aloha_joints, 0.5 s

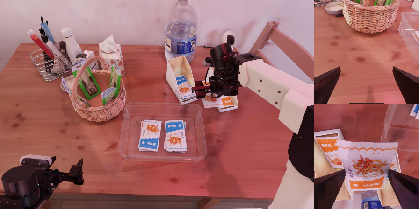R joints 13 106 87 -45 3 9, 439 -208 131, 40 2 -91, -8 100 -1, 68. L joints -8 15 11 -27 1 -2, 216 271 91, 81 -14 -57, -13 -99 6, 88. Camera -20 0 696, 59 -2 -80, -3 -100 0
[-0.141, 0.268, 0.185, -0.472, 0.025, -0.037, 1.00, 0.236, 1.856, 1.526, -0.786, 0.051, 0.150, 0.77]

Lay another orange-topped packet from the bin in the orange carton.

[-0.141, 0.268, 0.185, -0.472, 0.025, -0.037, 1.00, 0.066, 1.943, 1.669, -0.832, -0.069, -0.082, 0.57]
